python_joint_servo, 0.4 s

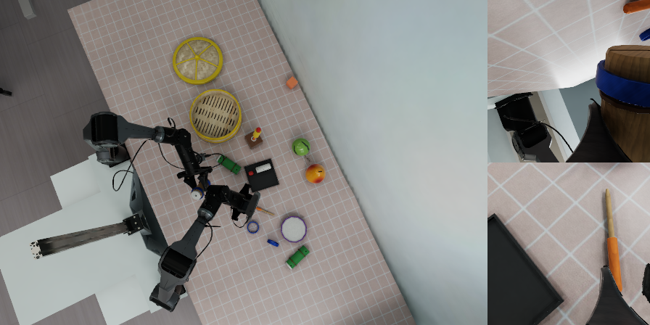R joints 37 125 -90 -41 63 105, 422 -132 52, 40 -42 -82, -73 -69 -1, 28. L joints -18 108 -52 -83 61 -18, 272 11 97, -6 -89 -45, 89 -26 38, 38. Camera 407 -88 1199, 5 11 -99, 91 -42 0
right.servo_j([0.643, 2.180, -1.569, -0.712, 1.092, 1.833])
right.gripper.move(0.028)
left.servo_j([-0.314, 1.882, -0.912, -1.444, 1.058, -0.316])
left.gripper.move(0.038)

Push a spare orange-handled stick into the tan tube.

right.servo_j([0.585, 2.251, -1.525, -0.764, 0.969, 1.872])
right.gripper.move(0.027)
left.servo_j([-0.327, 1.977, -1.180, -1.255, 1.038, -0.113])
left.gripper.move(0.028)
